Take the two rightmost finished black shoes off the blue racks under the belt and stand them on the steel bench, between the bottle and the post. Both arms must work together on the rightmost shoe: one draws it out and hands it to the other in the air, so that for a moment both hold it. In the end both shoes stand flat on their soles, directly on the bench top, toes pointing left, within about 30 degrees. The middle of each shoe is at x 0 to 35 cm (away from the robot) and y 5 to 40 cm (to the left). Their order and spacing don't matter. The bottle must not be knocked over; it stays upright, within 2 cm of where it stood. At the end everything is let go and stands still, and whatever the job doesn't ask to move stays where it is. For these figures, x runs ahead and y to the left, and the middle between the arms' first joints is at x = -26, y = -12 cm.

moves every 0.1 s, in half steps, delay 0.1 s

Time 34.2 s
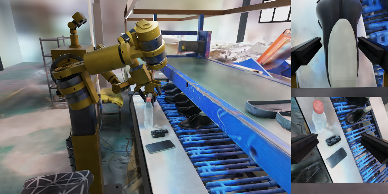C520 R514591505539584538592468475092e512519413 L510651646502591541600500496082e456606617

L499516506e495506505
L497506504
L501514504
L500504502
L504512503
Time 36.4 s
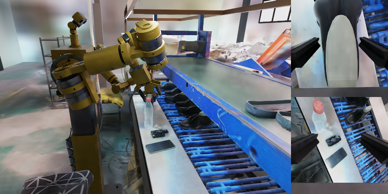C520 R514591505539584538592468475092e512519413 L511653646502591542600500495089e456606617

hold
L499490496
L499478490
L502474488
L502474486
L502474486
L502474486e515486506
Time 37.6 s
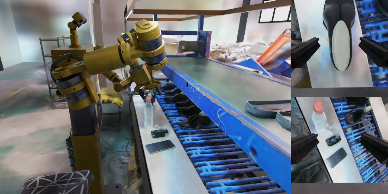C520 R514591505539584538592468475092e512519413 L510640641502591542600500495089e462599615

L502472486
L502472486
L502474486
L502474486
L502474488e514482502
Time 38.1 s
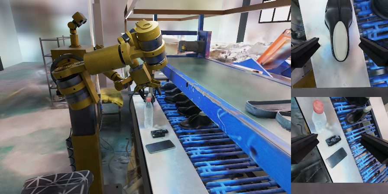C520 R514591505539584538592468475092e512519413 L510633638502591542600500495089e464596613

L501484492e509490505
L502494500
hold
hold
L523492469498516498500e499492490
L562474408495546491500e501480468
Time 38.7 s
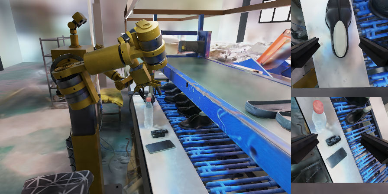C520 R514591505539584538592468475092e512519413 L512631634504591541600499491089e465593612

L564466394496548489500e499478464
L528480444499522494500e499488480
L504494486
hold
hold
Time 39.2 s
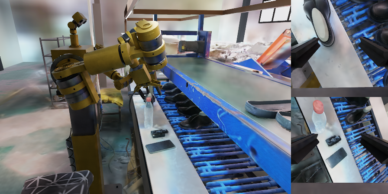C520 R514591505539584538592468475092e512519413 L520627621518591537595494469089e465590608

hold
L506500499500504498500e498502500
L525502492503510494500e498504502
L551504483505518491500e497506506
L572504476508528487500e497508508
L588504464511534483500e495512509
L598506450513540482500e493514509
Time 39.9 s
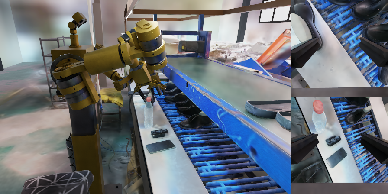C520 R514591505539584538592468475092e512519413 L534627616533587537587487453089e465591609

L602508436515546480500e492516511
L598510421517550480500e490518513
L591514404519554483500e490516513
L576520394521556483500e490518513
L563526386518556485500e488520512
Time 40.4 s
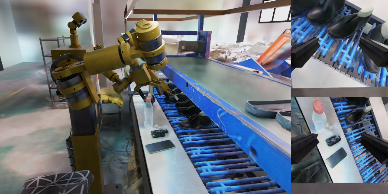C520 R514591505539584538592468475092e512519413 L563628590567571523546484413089e462595612

L545534383518554486500e488518510
L527538385518550488500e488516510
L512542391516546490500e491514509
L502540405513540492500e491514509
L495536422509534495500e491512507
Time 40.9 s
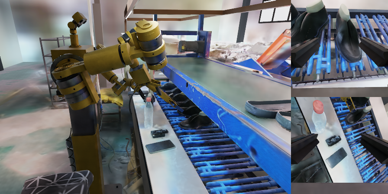C520 R514591505539584538592468475092e512519413 L571637559579561498500496400089e460599614

L492530444507524497500e493508505
L494520471504512499500e496504501
L497508490e498500500
hold
hold
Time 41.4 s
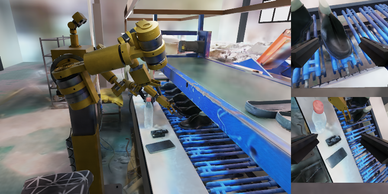C520 R514591505539584538592468475092e512519413 L570642551579560490489499401089e459601615

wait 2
L506508501e499500496
L518530499500496498500e492500483
L525556498500492500500e487498468
L520574499502492502500e482498459
L512570498e481500465
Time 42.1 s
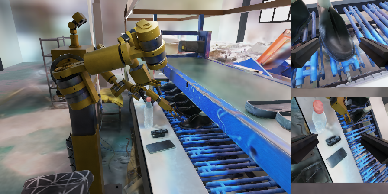C520 R514591505539584538592468475092e512519413 L574650551580560493492499400089e457600611

L503548496e487500478
L499520496e493500491
L498506500
hold
hold
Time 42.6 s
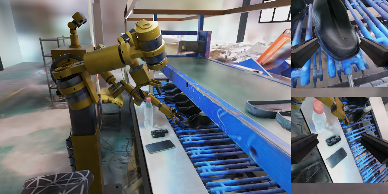C520 R514591505539584538592468475092e512519413 L575658550579560494493500400089e455600606

hold
hold
L500500500500500500460
L500500500500500500460
L500498500500500500460
L500500500500500500460
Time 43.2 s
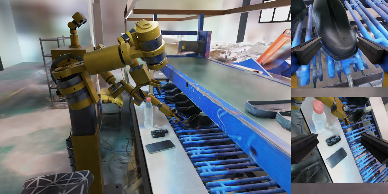C520 R514591505539584538592468475092e512519413 L575657550580560494493500400081e455601607

L500500500500500500460
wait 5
L499500504500502500490
L499500510500504500490
L497500520500510500490
L494498525500514500490e512520570
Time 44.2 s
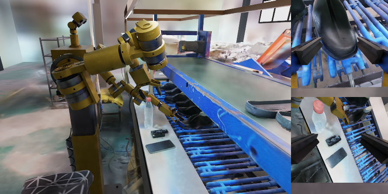C520 R514591505539584538592468475092e512519413 L575657551579560492490500401080e455602610

L495500532500512500460e515516577
L502500539502512498460
L501500536500514500460
L500502530500510500460
L502500531500508500460
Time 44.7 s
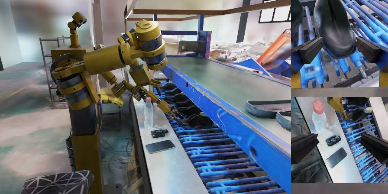C520 R514591505539584538592468475092e512519413 L573657557577560480476499403075e456606628

L500502530502512500490
L502502531502510500490
L502502527500508500490
L504500525500508500490
L504502527500508500490
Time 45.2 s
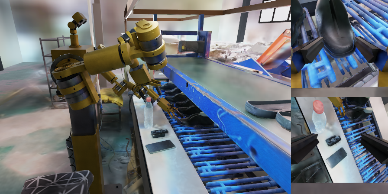C520 R514591505539584538592468475092e512519413 L573656562575560472466499406073e457607638

L505500523500508500490
L504502525502506500490
L503500523502506500490
L503502519500506500490
L504500517
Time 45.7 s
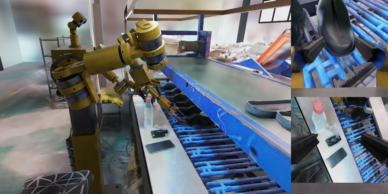C520 R514591505539584538592468475092e512519413 L573656566573560467460499409071e457607645

L504500515502502500490
L502502512502504500490
L502500512
L504502513500502500490
L503502510500504500490
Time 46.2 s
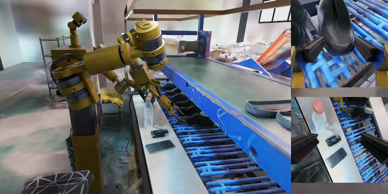C520 R514591505539584538592468475092e512519413 L574656568572560465456499410069e457606649

L502500512
L503500510500502500490
L503500507
L503500508502502498490
L501502508
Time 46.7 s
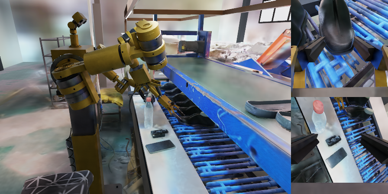C520 R514591505539584538592468475092e512519413 L574656570571560463454499411067e458605652

L503502510500502500490
L503502508
L503500508502502500490
L501500508502504500490
L503500508
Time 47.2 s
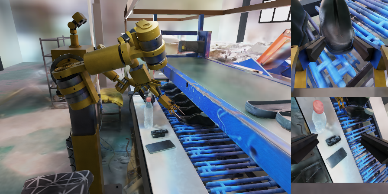C520 R514591505539584538592468475092e512519413 L574656571570560461452499412065e458604654

L503502510
L501502506500502500490
L501500504
L503500507
L501502504
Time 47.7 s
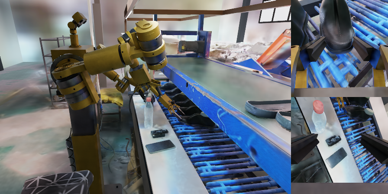C520 R514591505539584538592468475092e512519413 L574656572569560460450499413064e458603656

hold
hold
L500502502500500500528
L500502502500500500528
L501502504500498500524
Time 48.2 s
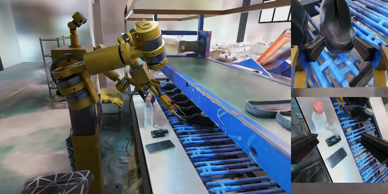C520 R514591505539584538592468475092e512519413 L575657573569560460451499413083e458603656

L500498498500500500508
hold
hold
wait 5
L513486496499498496500e499502490
L543452484494492487500e501508466
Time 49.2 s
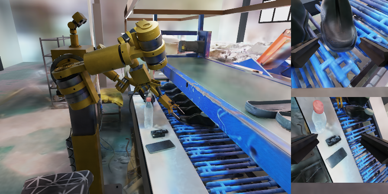C520 R514591505539584538592468475092e512519413 L576656573570560461451500413090e458604653

L569420470491488480500e503512438
L573410460489488478500e502514417
L561422458488486482500e496512415
L540442459490490486500e495508424
L517468466493496493500e495506453
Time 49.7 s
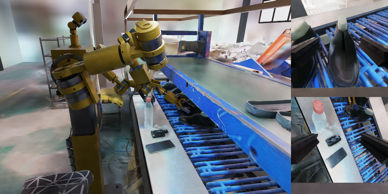C520 R514591505539584538592468475092e512519413 L593636566584543466462501407090e458606639

L504490484e497502481
L499500494
hold
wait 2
L504502499e501500496
L513512496e506494487
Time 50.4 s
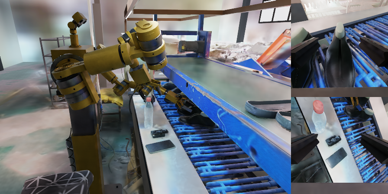C520 R514591505539584538592468475092e512519413 L593635564584542466463499407090e458606633

L522524491502500502500e511488477
L526530488e517480468
L530534486501500504500e520474462
L530542486503500507500e522468457
L528538486503502507500e522466457
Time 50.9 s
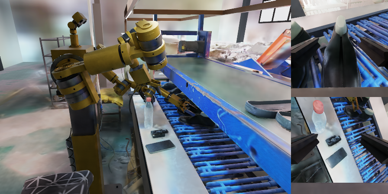C520 R514591505539584538592468475092e512519413 L601644562583545467463500407090e461602626

L522532487e518466458
L518528490501500504500e516468462
L511528496e513470466
L509514495502500502500e510478473
L503510496e507486483
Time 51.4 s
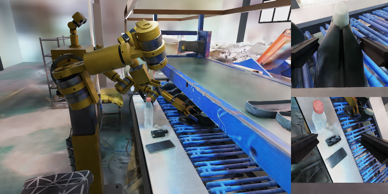C520 R514591505539584538592468475092e512519413 L605652560581548467462500407090e465595617

L501500494e503494494
hold
hold
hold
hold
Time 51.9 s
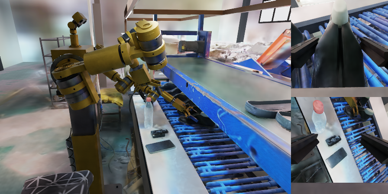C520 R514591505539584538592468475092e512519413 L605653559581549467462500407090e466593616

L500500500500500500460
L500500500500500500460
L494496499500502500460
L496496501500500500460
L500500502498500500460
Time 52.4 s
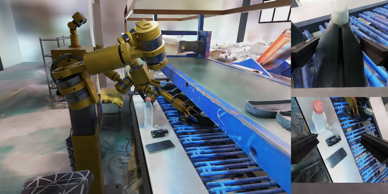C520 R514591505539584538592468475092e512519413 L604653560581549467462500407087e465594617

hold
hold
hold
hold
L498498500e500500500
L495488495e497506504
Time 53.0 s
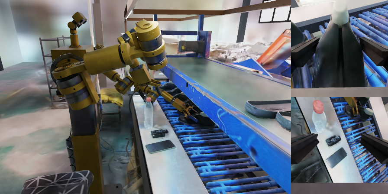C520 R514591505539584538592468475092e512519413 L604653560581549467462500408087e465595618

L491478491e495510507
L488466488e492514511
L483456491e489518517
L480448501e487522518
L476444511e487524520
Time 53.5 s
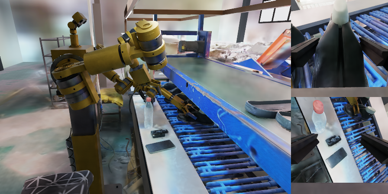C520 R514591505539584538592468475092e512519413 L600644558580550467462500408088e463599621

L473440516e487522520
L474446523e488520516
L478452525e488516512
L483462522e492512511
L490476515e495506507
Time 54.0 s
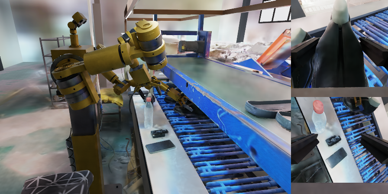C520 R514591505539584538592468475092e512519413 L593631563580550466462499408088e460604625

L495488507e500502502
L500496502
hold
hold
L500496500
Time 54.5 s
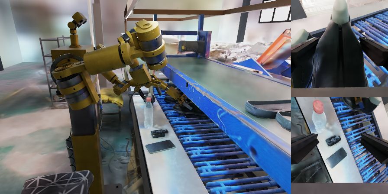C520 R514591505539584538592468475092e512519413 L593630564580549466462499408088e459605626

L500496500
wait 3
L495504503500500502490e500500500
L484516512499500508490e495506505
L467530521496502514490e490514511
L449540529493506519490e481522519
L429546532493510523490e476526525
L411540529491516523490e471532530
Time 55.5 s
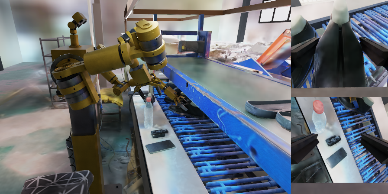C520 R514591505539584538592468475092e512519413 L581638569570559461458490410088e455609630

L395528525487522520490e465534533
L383514525486528516490e460536537
L371496524487534508490e456534536
L365476525488538500490e454534536
L360464528489540492490e454530536
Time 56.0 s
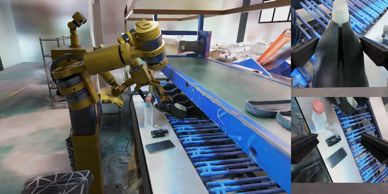C520 R514591505539584538592468475092e512519413 L548639574547561436434476429088e445617638

L362456534492540485490e455528534
L365460539497540481490e457522532
L377462541500536476490e461518529
L391468539501530476490e462516525
L408478533503526478490e469512520
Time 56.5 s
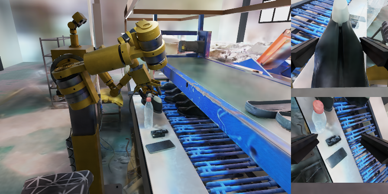C520 R514591505539584538592468475092e512519413 L512628583530551420409491460089e435623645

L433486527503518482490e478508515
L463494517501510490490e485506508
L487500506e495502503
hold
hold
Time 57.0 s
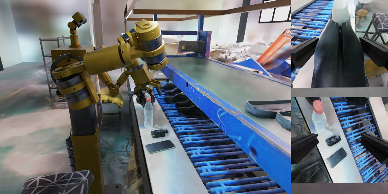C520 R514591505539584538592468475092e512519413 L503626587527550418405500469089e429625649

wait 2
L500524498e481506505
L501580496498500502490e441516518
L493634503e411520527
L484626510503498507490e424514523
L483564508503498507490e464506511
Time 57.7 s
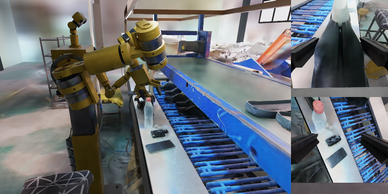C520 R514591505539584538592468475092e512519413 L503646587528549418405500468089e420627651

L494514501
hold
hold
hold
L498500502500500500514
hold
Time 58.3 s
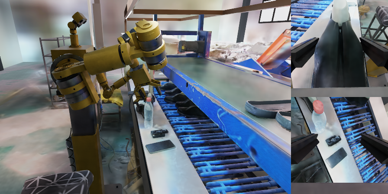C520 R514591505539584538592468475092e512519413 L503648587527550418405499468089e416628652

hold
hold
hold
L499490504
L499478508
L499474510
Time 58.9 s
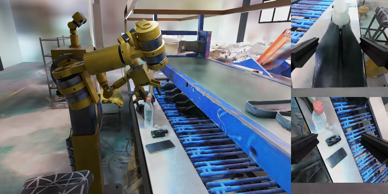C520 R514591505539584538592468475092e512519413 L502645588527550418405499468089e417627653

L499474510
L498474512
L498472512
L501476510
L501476510
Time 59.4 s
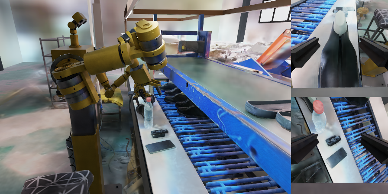C520 R514591505539584538592468475092e512519413 L502639590527550418405499468089e419627656

L499474510
L499474510
L498474512
L498474512
L499474510
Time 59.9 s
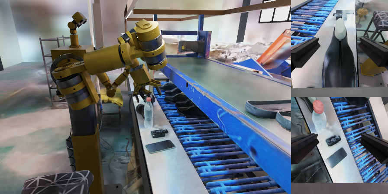C520 R514591505539584538592468475092e512519413 L501631593527550418405499468089e423625658

L499476510
L501486506
L502496502
hold
hold
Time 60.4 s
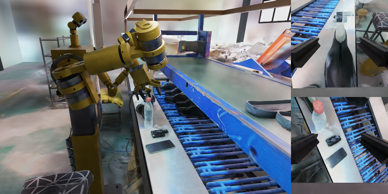C520 R514591505539584538592468475092e512519413 L501628594528549418405499468089e424624660

hold
hold
hold
hold
hold
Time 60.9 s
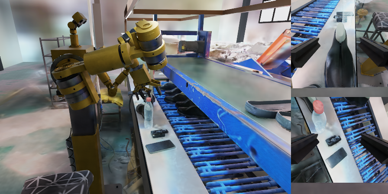C520 R514591505539584538592468475092e512519413 L501628594528550418405499468089e424624660

hold
hold
hold
hold
hold
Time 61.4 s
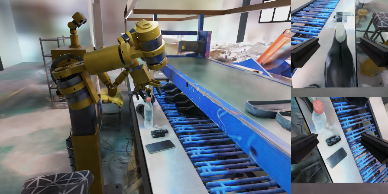C520 R514591505539584538592468475092e512519413 L501628594528550418405499468089e424624660

done
